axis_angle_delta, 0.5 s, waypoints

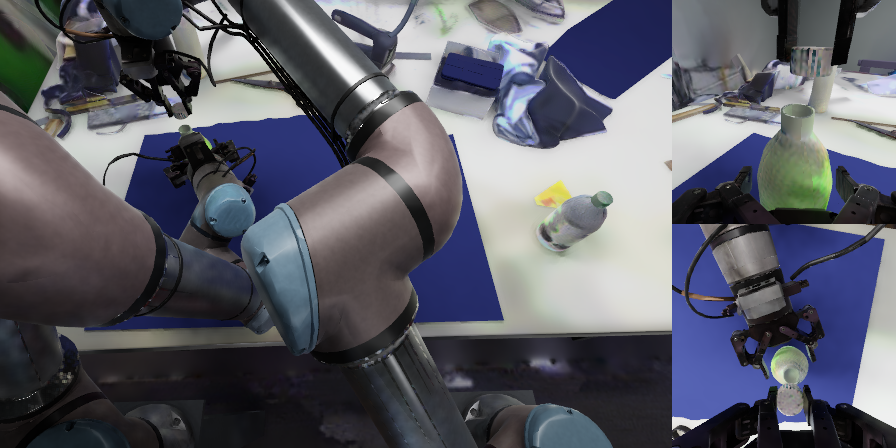R 587 277 224, -1 0 -100, -17 99 0, 30. L 576 280 99, 76 44 -47, 50 -87 0, 87. Camera 69 -2 745, 45 -3 -89, -3 -100 2

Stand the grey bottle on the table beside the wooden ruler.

right position: 0.0 0.0 0.0; gripper: 1.8
left position: 0.2 0.1 -0.1; rotation: -0.40 -0.91 0.08 0.3; gripper: 5.0
